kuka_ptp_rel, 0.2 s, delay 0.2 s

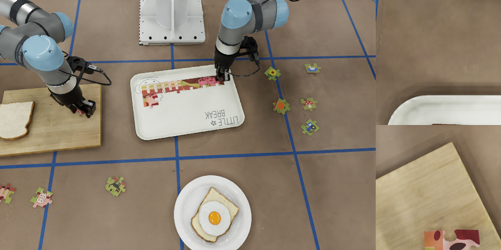R joints 37 -75 101 -79 114 -95, 427 -323 29, 0 0 -100, 39 92 0, 51. L joints -20 -114 -104 -96 -103 -174, 303 163 17, 0 0 -100, 99 11 0, 0. Camera 852 -40 828, -41 8 -91, 8 100 5

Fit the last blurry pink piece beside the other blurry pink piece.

R: PTP_REL {A1 0.76, A2 -0.12, A3 2.38, A4 -2.50, A5 0.45, A6 -0.68}
R: GRIP(46.4)
